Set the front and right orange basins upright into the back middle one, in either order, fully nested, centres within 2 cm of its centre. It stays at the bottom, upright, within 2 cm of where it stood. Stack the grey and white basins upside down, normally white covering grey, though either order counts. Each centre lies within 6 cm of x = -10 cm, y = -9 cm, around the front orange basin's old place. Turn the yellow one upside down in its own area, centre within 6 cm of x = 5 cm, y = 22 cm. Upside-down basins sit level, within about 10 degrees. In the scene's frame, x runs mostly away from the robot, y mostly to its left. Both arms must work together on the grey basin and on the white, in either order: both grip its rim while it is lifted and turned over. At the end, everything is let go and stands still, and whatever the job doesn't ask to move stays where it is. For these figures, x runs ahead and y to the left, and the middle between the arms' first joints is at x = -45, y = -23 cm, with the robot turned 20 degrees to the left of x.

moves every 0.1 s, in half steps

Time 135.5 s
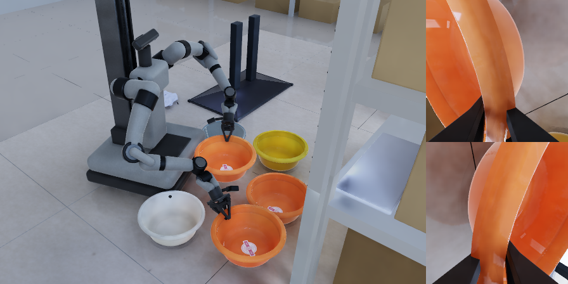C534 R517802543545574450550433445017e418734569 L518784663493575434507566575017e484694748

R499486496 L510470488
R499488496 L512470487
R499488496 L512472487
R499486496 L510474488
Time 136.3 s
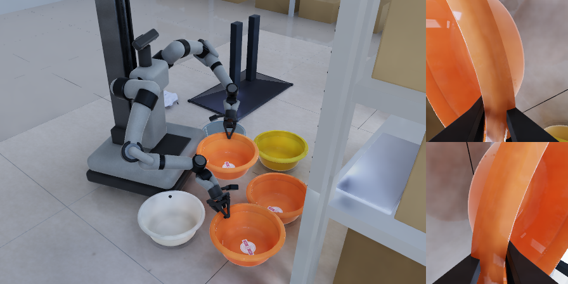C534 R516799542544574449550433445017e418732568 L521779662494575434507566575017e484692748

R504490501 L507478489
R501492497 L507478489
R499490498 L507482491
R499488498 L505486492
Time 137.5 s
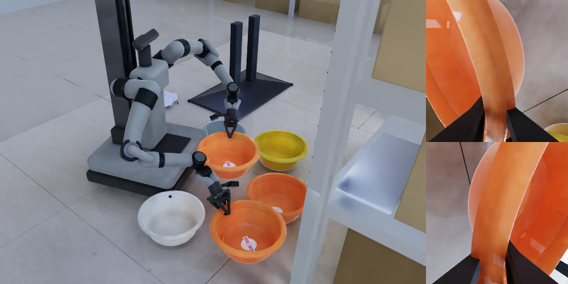C534 R516794542544574449549433445017e417730567 L522777661493575434507566575017e485691747

L505488492
L504490494
L501496497
hold
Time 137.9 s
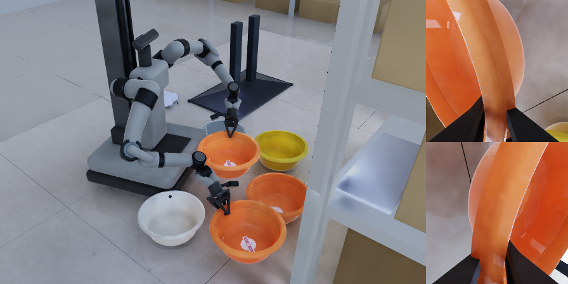C534 R516794542544574450549433444017e417730567 L522776660493575434507567574017e485691747

hold
hold
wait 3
L522492479498496501490
L543486459497490499490
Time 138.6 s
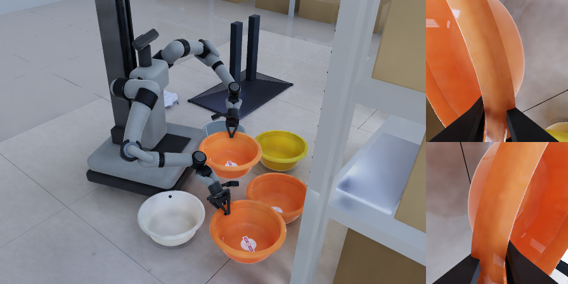C534 R516794542544574450549433444017e417730567 L525775658495574433505567574017e486692746

L555482446495488498490
L533488463496494499490
L536496464497490499490
L544498457499484498490
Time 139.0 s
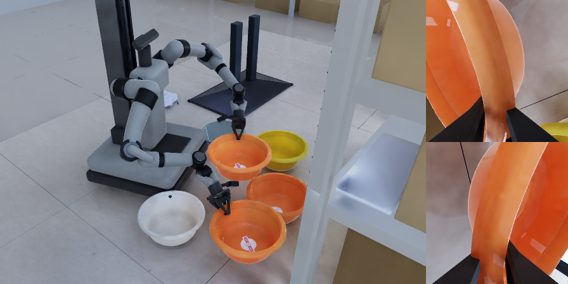C534 R516794542544574450549433444017e417730567 L534773650500573431500569573017e489695742

L554494444497482497490
L532496459496490499490
L533500461498490501490
L545506458500484500490
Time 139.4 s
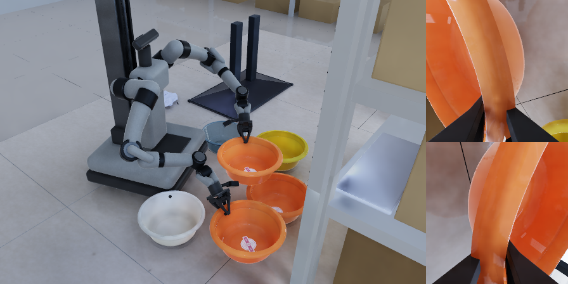C534 R516794542544574450549433444017e417730567 L543772641508572431494570571017e493700737

L555504446497482499490
L529504458498490501490
L527508458500488500490
L539514456500484500490
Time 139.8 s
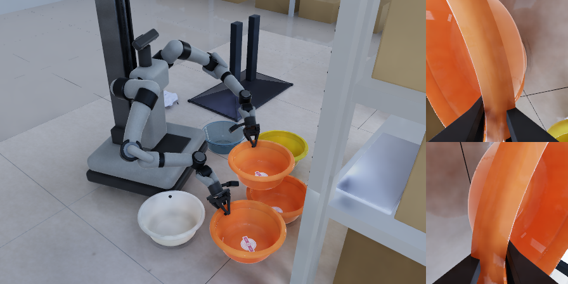C534 R516794542544574450549433444017e417730567 L552772632516571431488570570017e496704731

L551510446498480501490
L527506458498488501490
L523518458501486502490
L532534454501478502490
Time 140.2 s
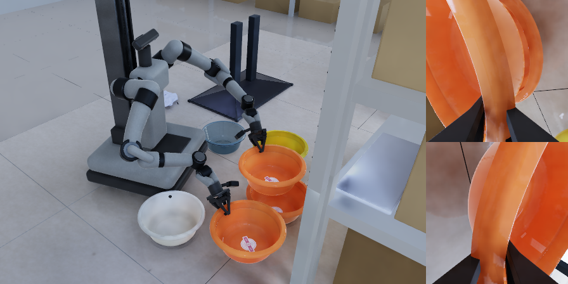C534 R516794542544574450549433444017e417730567 L560774624524571433479571567017e499709723

L535540445500474500490
L512526462500488500490
L503538473500492500490
L508560482502488499490
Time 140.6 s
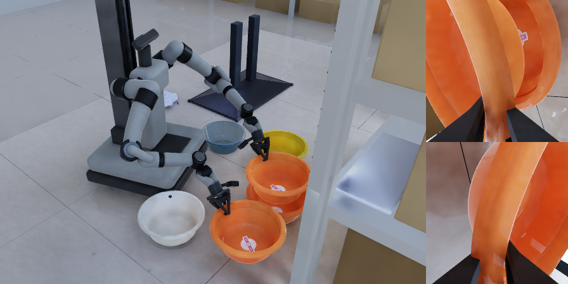C534 R516794542544574450549433444017e417730567 L564781617531571437471570565017e499716715

L510570481502484499490
L493554479498492501490
L493540486497496499490
L500534494
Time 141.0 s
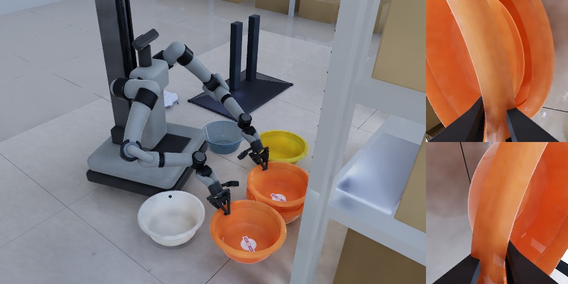C534 R516794542544574450549433444017e417730567 L563792614533572439467570564017e498722709

L503532497499496498490
L499530496
L494526496499498498490
L496520495
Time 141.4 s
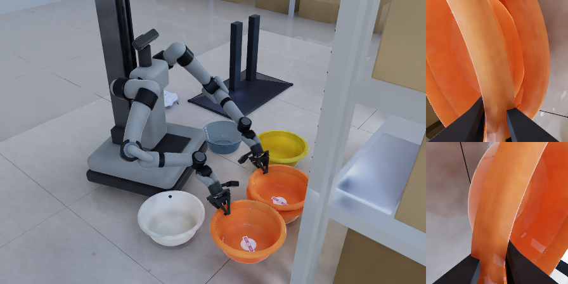C534 R516794542544574450549433444017e417730567 L564798614535572440465569563017e497725706

L499514496
L499512498
L500510500
L499510498497498497490
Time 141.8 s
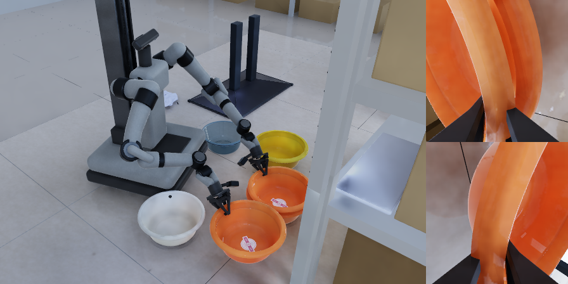C534 R516794542544574450549433444017e417730567 L564800614535572440465569563017e497726705

L497510497
L499510496
L499508498
hold
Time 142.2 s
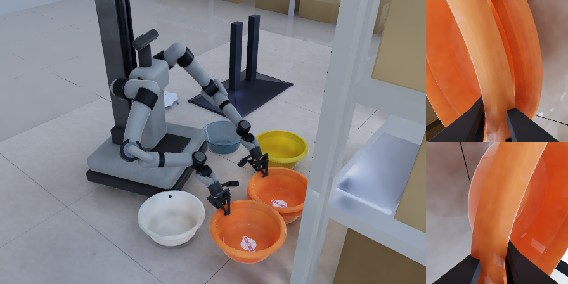C534 R516794542544574450549433444017e417730567 L564802614536571440465570562017e496727704

hold
hold
hold
hold
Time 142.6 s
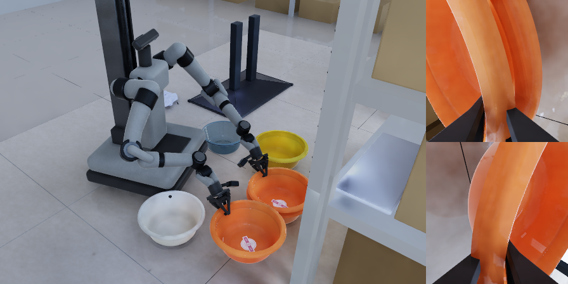C534 R516794542544574450549433444017e417729566 L564801614536571440465570562017e496727704

hold
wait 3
R503488501 L500500500500500500519
R503476503 L500500500500500500519
R503468503 L500500500502500499516
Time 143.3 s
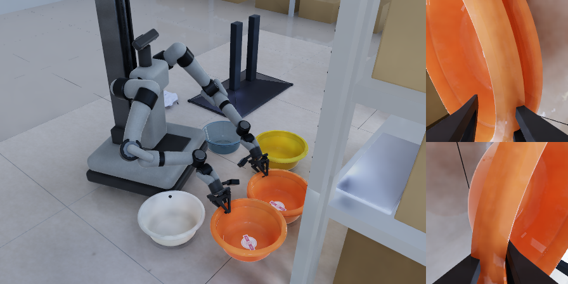C534 R517790542544574449549433444017e418728566 L564801613537570439466571561032e496727705

R501478504 L499504503
R506448517501496502490 L480472533
R513412531501494502490 L461434563
R523416528499492498490 L476458564
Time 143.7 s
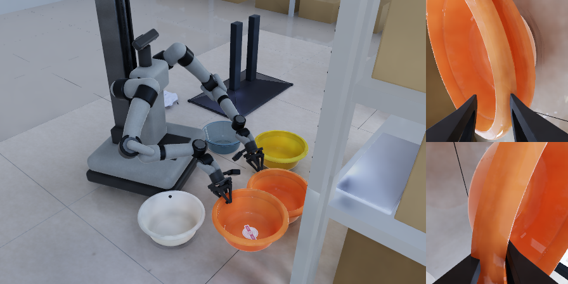C534 R519778546545575451551434445017e418722563 L558793617536569437467572561034e496724714

R516450514 L508494552506498500500
R501482508499498503490 L506512528
R499488515501496504490 L497508514
R509480518501494502490 L496506512
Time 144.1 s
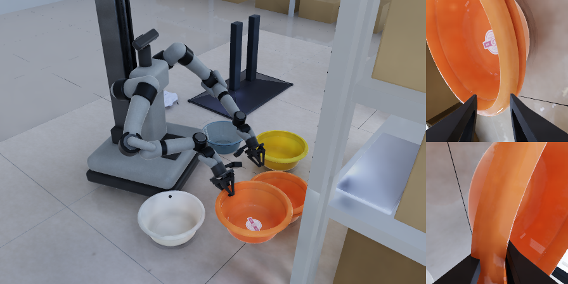C534 R520773548546575452552434446017e419718561 L559792622537570439467571562034e496721718

R509474514500494500490 L495506515
R509474512 L495508515
R508480516501492502490 L495508515501502504500
R509482518501488502490 L493508515
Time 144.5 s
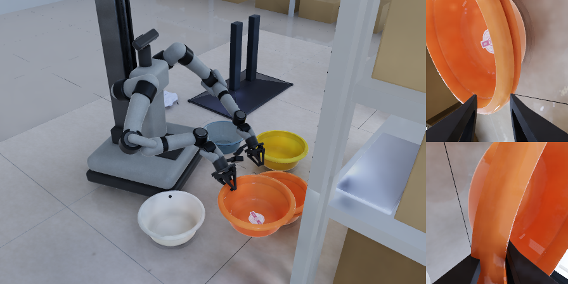C534 R523767550548575454554434448016e421714560 L559792623536570439467571562034e496721719

R511480517498486501490 L493508517
R511480519498486501490 L495506517503502501500
R510484522501486502490 L495506515
R511484517500488500490 L494506513
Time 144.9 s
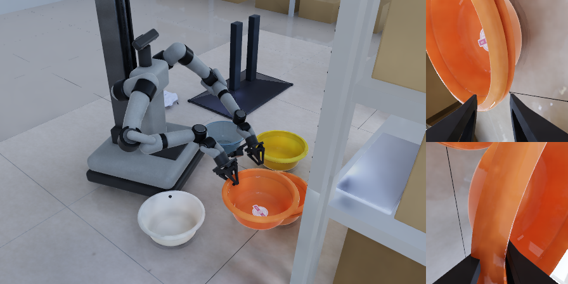C534 R524763553551575458558434452016e420711559 L559792626536571439467570563034e495720721

R511486517500488500490 L492506518
R513490523501484502490 L491508522501504502500
R515488524501482502490 L491510527
R515486524498482501490 L491510529503504503500
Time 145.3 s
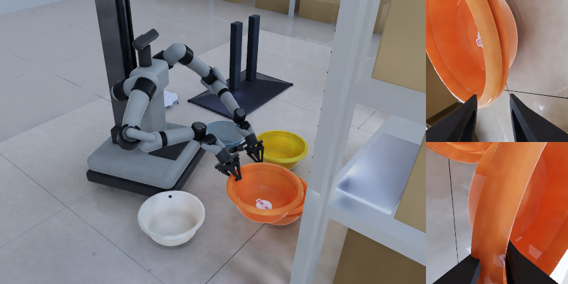C534 R528759557555575464562434458016e420708559 L558793629535571439469570564034e495719723

R513492523498484501490 L488510532
R514500527500484500490 L486508533501504504500
R515502524500484500490 L487506534
R515500524498484501490 L488508536503504501500
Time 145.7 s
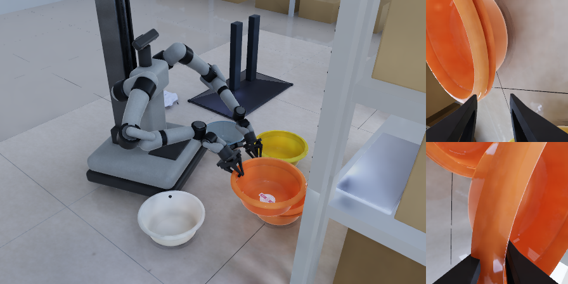C534 R531758562559575470566434465016e420707558 L557793635533572438470570565034e494717727

R514500522498484501490 L485508535503504503500
R516502520498486501490 L486508533503504503500
R513508519498488501490 L488506532
R513514519498490501490 L486506533501504502500
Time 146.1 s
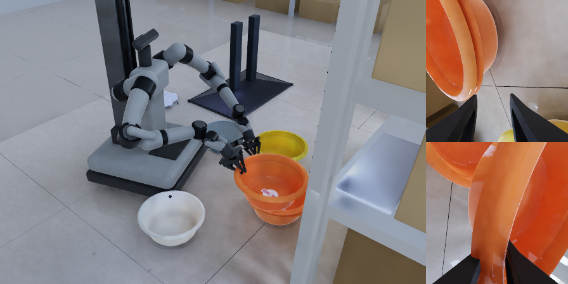C534 R533757566562575475569434471016e421706558 L555794640531572438471569566034e493715730

R514518522500488500490 L486506533503504503500
R514518522498488501490 L487508534503504503500
R514518521498488501490e512502504 L485508535
R513522525501488502490 L487504534503504503500
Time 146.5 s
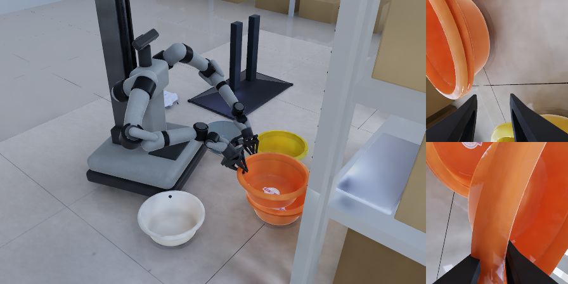C534 R535761571562576480572434477016e422707559 L553795646529573438472568568034e492713734

R516516522500488500490 L485506535
R514512521499490498490 L487504530
R515512518499490498490 L489502529501502502500
R516518520497490499490 L487502530501504502500
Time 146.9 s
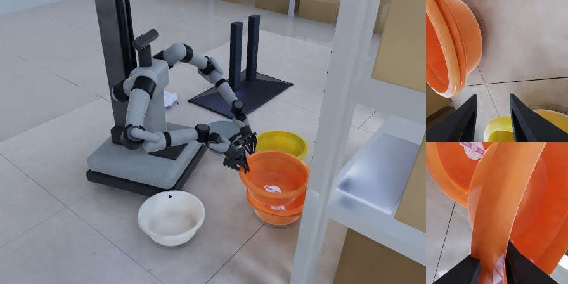C534 R538763574563576484573435481016e424709560 L551795651527574439473567569034e491711736

R516520520497490499490 L487504534503504503500
R516520522499488498490 L487504534
R516520520499488498490 L489500534503504501500
R516522520499490498490 L487500534
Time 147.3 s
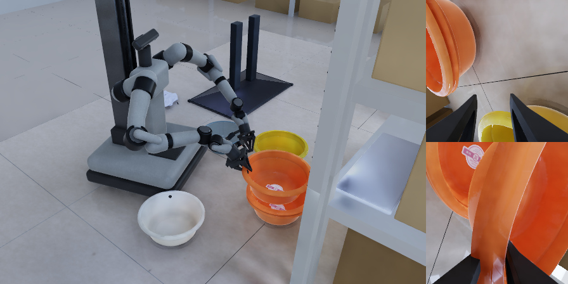C534 R541765578565576489574434486016e426711561 L549795656525575439474566570034e490708739

R514524522499490498490 L488502536504502501500
R513524523500490500490 L489502534505504502500
R511526519500490500490 L487502530505504502500
R510530516498490501490 L491500533
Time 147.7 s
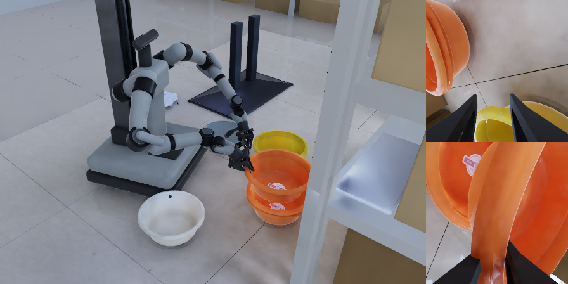C534 R543768581565575492575434490016e428712562 L547795661523576440475565572034e489706741

R510534516497490499490 L490502538504502501500
R511534517499490498490 L488502536
R511532519500490500490 L487500534504504501500
R511532517500490500490 L485500535504504501500
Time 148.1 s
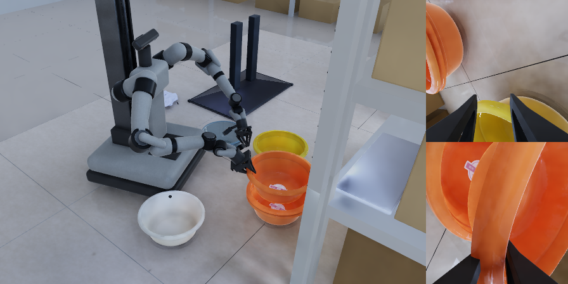C534 R546773583566575496575434496016e430715563 L545795668522578441476563574034e487703744

R511532519500488500490 L487500534503504501500
R511530517500490500490 L488500532503502503500
R507532512500494500490 L489502534505502502500
R504534511499494498490 L487500534
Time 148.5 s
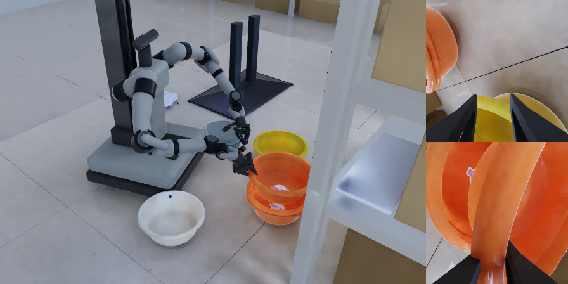C534 R548777585566575499575434500016e432717565 L543795673521579442477562575034e486700746

R502538512 L487500534504502501500
R502538510500496500490 L485500535505504502500
R504538511502494499490 L487500534
R504536511502494499490 L487500534504502501500
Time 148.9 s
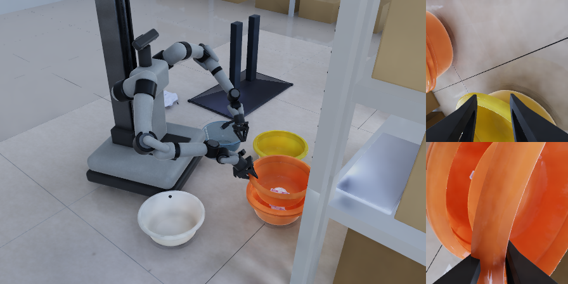C534 R549783586566575501575434501016e433720567 L541794678519580443478560577034e484697748

R502538510 L485502535
R503532509499496498490 L486500531505502502500
R502528510 L489500529
R499528509 L489500527
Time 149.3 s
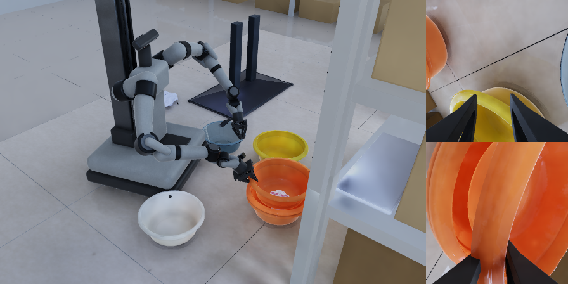C534 R549787586566575502575434503016e434722568 L539794683519581444478559578034e483695749

R498526507 L486502526503502503500
R498526507 L487502524
R500522506 L491502522
R500520506 L491502522504500501500
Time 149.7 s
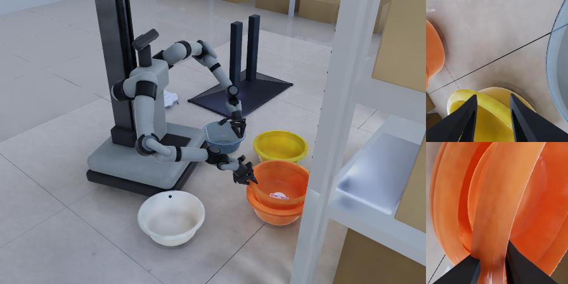C534 R549791587566575502575434503016e435724569 L537794687518582445478558579034e482694750

R500518506 L488502521
R499518504 L492502520
R499516504 L493502517
R499516504 L495502517503500501500
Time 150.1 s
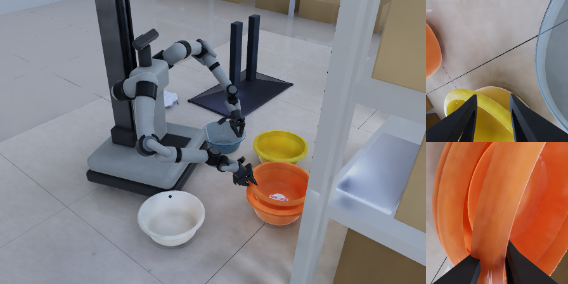C534 R549793587565576502575434503016e435725570 L537794689517582446478557579034e481693751

R501514504 L493502517
R499514504 L492502518
R499514504 L492502518503500501500
R499514504 L492502518505502502500
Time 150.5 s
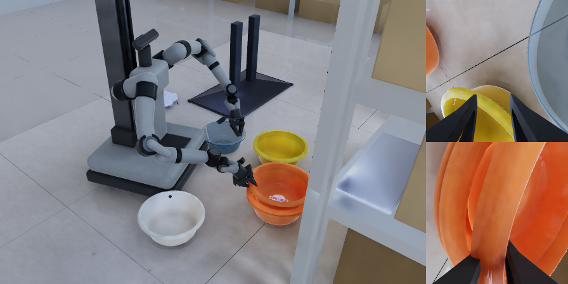C534 R549795587566575502575434503016e435726570 L536794691517583447478556580034e481692751

R501514504 L492502513
R501514504 L493502515
R501514504 L492502518
R499514504 L490502520
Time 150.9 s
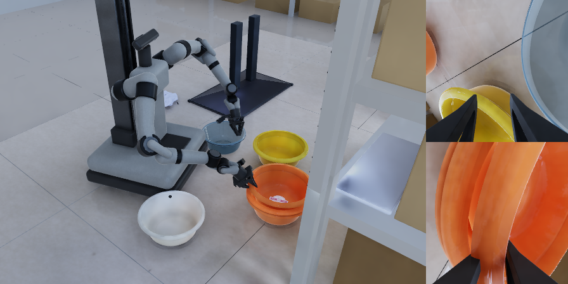C534 R549796587566575502575434503016e435726571 L535794693517584448479555581034e480691751

R499512504 L492502513
R499510504 L493502509
R501506504 L492502507
R501506504 L492504507
R499506504 L494504506
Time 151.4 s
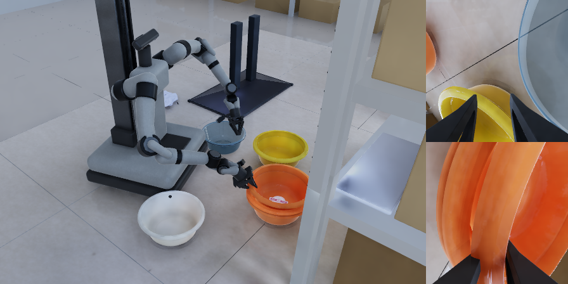C534 R549797587566575502575434503016e436727571 L535794693517584448479555581034e480691752

R499506504 L494502506
R499504504 L495502504
L499502504
hold
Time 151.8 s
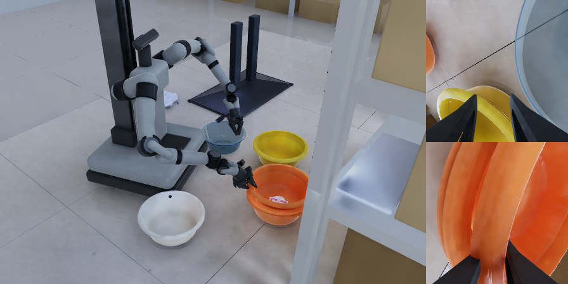C534 R549797587566575503575434503016e436727571 L534795694516584448479554581034e480691752

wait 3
R500502500500500500519
R498502501500500500519
R498502501501500502516
hold
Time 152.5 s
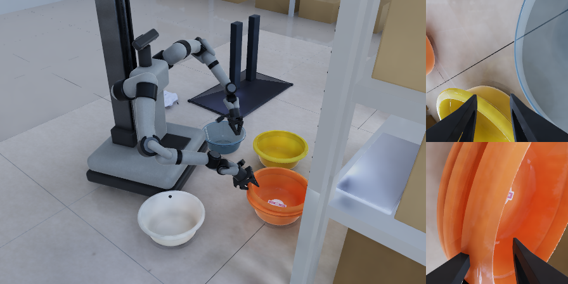C534 R550797587567574503574433503033e435727571 L534795694516584448479554581034e480691752

hold
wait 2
R474472499
R448444497
R460436506497488497500
